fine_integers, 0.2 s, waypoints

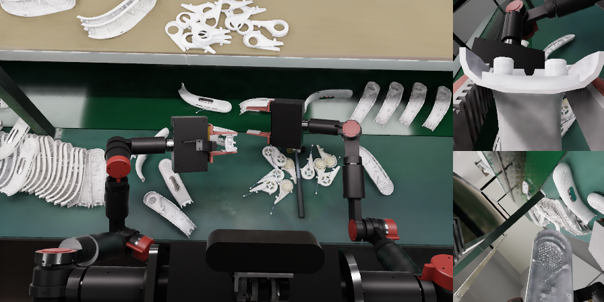R 497 -26 190, 21 94 -28, -68 -7 -73, 69. L 374 35 300, 17 -96 -24, -84 -1 -54, 41. Camera -23 56 1202, 38 -1 -92, 2 -100 1
49729,-2576,18974,-16719,8314,3300,6935,37448,3498,29958,11756,-18032,15461,4053

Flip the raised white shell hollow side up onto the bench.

46222,-509,20354,-15969,8326,5201,6982,37446,3502,29937,11748,-18057,15468,26
